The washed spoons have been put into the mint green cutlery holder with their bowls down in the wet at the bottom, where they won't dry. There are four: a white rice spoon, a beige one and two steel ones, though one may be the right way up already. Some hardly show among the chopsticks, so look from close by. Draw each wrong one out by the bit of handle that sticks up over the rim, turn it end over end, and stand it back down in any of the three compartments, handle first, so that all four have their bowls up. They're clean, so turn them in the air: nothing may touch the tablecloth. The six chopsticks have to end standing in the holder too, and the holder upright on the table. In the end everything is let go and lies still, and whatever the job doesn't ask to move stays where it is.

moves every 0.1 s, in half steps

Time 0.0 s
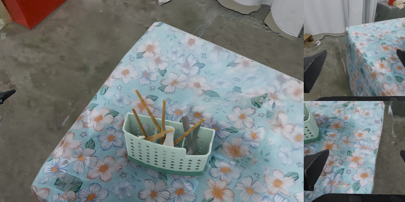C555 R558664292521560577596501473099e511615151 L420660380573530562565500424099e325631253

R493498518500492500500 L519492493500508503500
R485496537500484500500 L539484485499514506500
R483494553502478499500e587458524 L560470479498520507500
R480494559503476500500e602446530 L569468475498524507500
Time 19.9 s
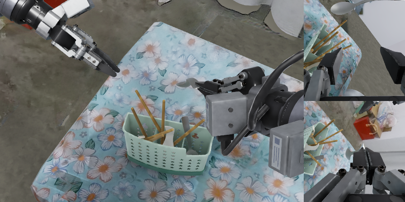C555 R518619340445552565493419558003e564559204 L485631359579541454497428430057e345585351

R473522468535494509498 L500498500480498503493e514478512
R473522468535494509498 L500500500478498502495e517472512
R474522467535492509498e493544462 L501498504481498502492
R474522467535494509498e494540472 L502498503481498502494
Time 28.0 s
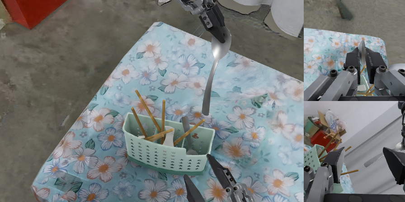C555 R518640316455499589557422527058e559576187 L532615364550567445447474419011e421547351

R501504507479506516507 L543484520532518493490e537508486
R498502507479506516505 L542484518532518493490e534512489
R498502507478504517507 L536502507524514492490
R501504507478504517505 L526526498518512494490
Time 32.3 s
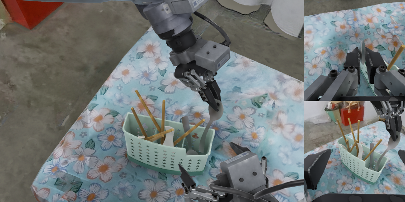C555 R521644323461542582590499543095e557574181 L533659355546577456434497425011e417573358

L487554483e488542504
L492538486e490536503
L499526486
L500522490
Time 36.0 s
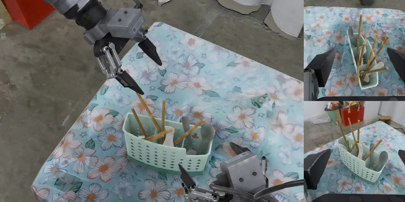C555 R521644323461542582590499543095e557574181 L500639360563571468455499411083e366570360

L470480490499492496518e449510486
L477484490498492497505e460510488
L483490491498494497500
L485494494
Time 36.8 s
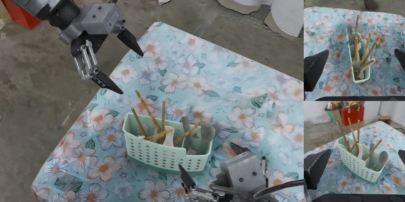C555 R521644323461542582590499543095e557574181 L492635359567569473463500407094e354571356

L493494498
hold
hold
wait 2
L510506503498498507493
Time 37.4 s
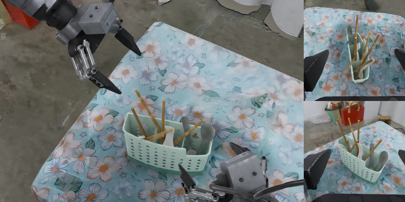C555 R521644323461542582590499543095e557574181 L492635359567569473464499407094e354571356

L521514504494496512493
L541524507492492522476
L549536515489488529480
L558536516489490531469
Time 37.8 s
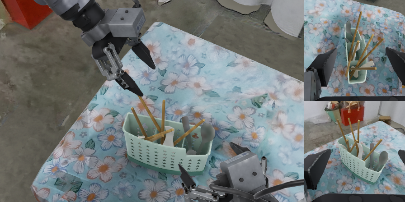C555 R521644323461542582590499543095e557574181 L501640359556577471470487406069e369569360

L556540523487488533479e627458518
L558536523489488531469e633454508
L553538532493488533478
L547548525490488533475
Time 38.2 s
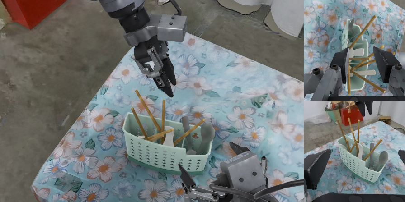C555 R521644323461542582590499543095e557574181 L513648360539585466481471406035e395561361

L536554523494488528485e635452472
L518540527499492518491
L506534521500494513500
L505534509497494510500
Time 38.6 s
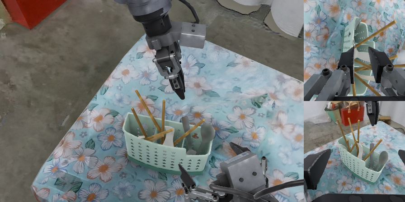C555 R521644323461542582590499543095e557574181 L517656362530589465490466406023e413556357

L502538499496498508500
L501530502498498507500
L502524503499498506500e535492486
L501520502e532488486
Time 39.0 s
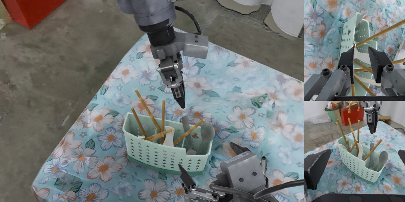C555 R521644323461542582590499543095e557574181 L517662361527589463492464407023e419557355

L499516506501498504500
L499516506
L502518499498498504500
L500518497e524500489
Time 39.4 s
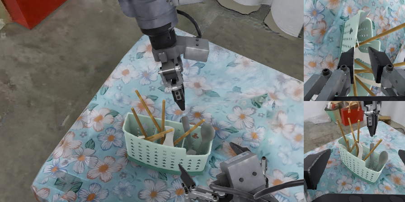C555 R521644323461542582590499543095e557574181 L517665362526589462494463407023e422557354

L500510500e520494490
L499504506
L501500504
hold
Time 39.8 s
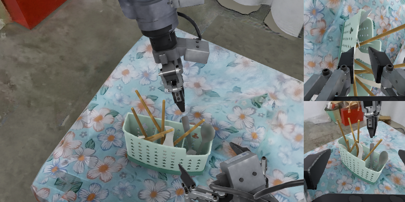C555 R521644323461542582590499543095e557574181 L517665362525589463495463407023e424557353

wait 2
L506518495
L508530491
L504530489
L507524492
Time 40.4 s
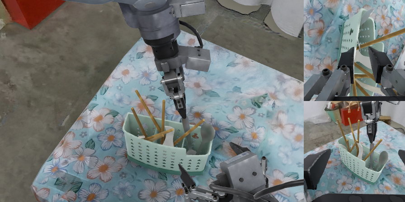C555 R521644323461542582590499543095e557574181 L519670360525589463495463407023e425559353

L508520494
L505520491
L505516494e514504495
L506514495e515502493
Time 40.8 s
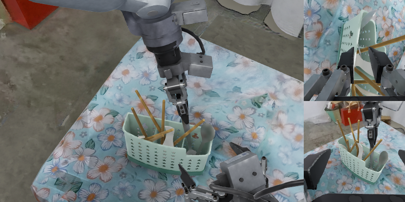C555 R521644323461542582590499543095e557574181 L520673359525589463495463407023e427561352

L502516496
L503514498
L504516495
L500510497501500502477
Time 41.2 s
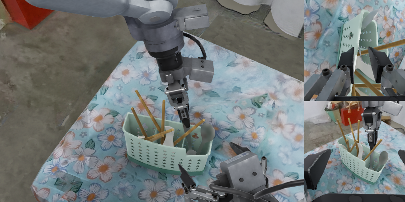C555 R521644323461542582590499543095e557574181 L521675358525589463495463407019e429562352

L500504500501500502477
L499502498500500500487
hold
hold
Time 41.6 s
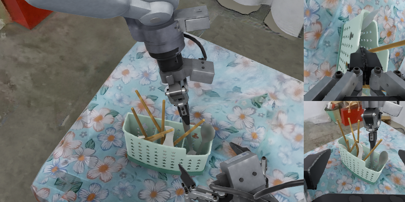C555 R521644323461542582590499543095e557574181 L521676358525590463495463407003e429562352

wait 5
L502482503501508494498
L502462506501514489498
L496438511506514488498
L488430507507514489498
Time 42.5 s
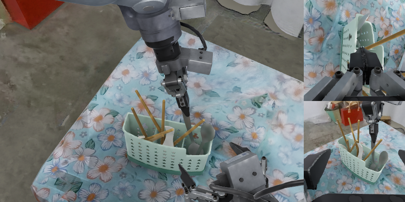C555 R521644323461542582590499543095e557574181 L520667359528589463484466407003e425557352

L490450497504510495498
L489450496504510495498e469472506
L483440498504512492498e459464506
L488432501504510492498
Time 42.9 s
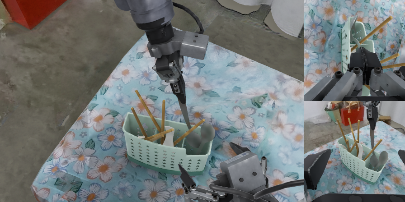C555 R521644323461542582590499543095e557574181 L517656360530588464476470408003e418549353

R500498500 L489436499504508492498
R500496500500498503500 L486432495503508490498
R501494502 L484426502503508490498
R505494504 L492452499501506494498
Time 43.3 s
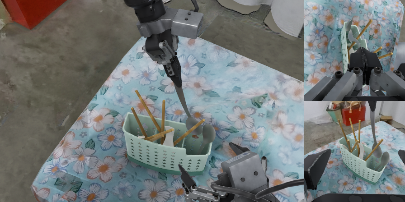C555 R520644323460542581590501544095e557574181 L514643360533587464470473408003e411541352

R505488504501496504492 L494452499499502493498
R508484504502494509492 L492440499498502491498
R516480508503496510494 L494422505499502488498
R512486506502498506500 L497450502499502493498
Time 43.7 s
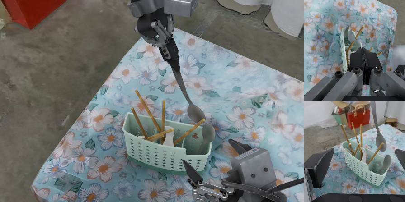C555 R521641323455539580588506547088e557574182 L513631360538585463467474409003e405536352

R512486506502496506493 L494452502498500494498
R509480505502494509493 L492440499495500491498
R516478508502494509495 L491424505497498487498
R516474508503494510492 L487438500493498481498
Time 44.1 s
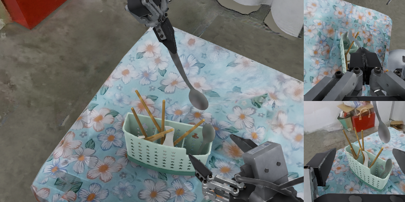C555 R523638324448535578585511551080e558574184 L511619361544581461466475409003e397533352

R517472509504492515493 L484450495486498475498
R520470510502490516488 L479480493482496473498
R523472510503492513492 L482498486480494470498
R524470512503492513488 L478512482478494472498
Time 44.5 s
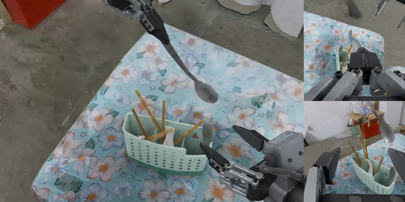C555 R525632325439528574579520558068e560575188 L507615361561564454464471411003e383539355

R520470510502490516492 L478510482477494470498
R523470510502492516488 L482508483477494470498
R523474510501492514492 L479512486477494470498
R520474510501492514488 L479510486477494470498e445576510
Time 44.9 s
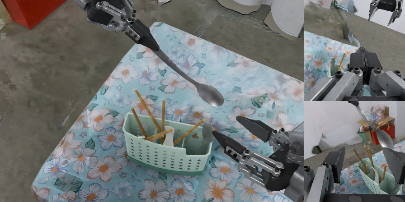C555 R528626327431519570572528564055e562576194 L502616359575541449461465415003e371551357

R520472510504492515492 L479510486477494470498e448578508
R522472508504492515488 L479508486478494469498
R522474508502492516492 L479506486480496470498
R520474510502490516488e506520531 L480508487478494472498
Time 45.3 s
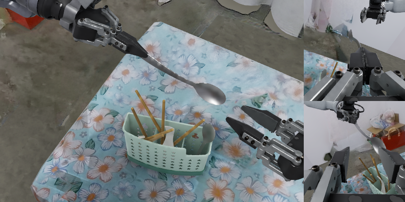C555 R531620328424509565563534569042e564577200 L497617357584515448456462419003e362565358

R519476508501490514492e504522532 L481508489477494470498
R519474511501494514490 L479510489477494470498
R514476512503494513493 L479512493480494470498e486576495
R503484513502494509493 L478510494480492470498e488578494
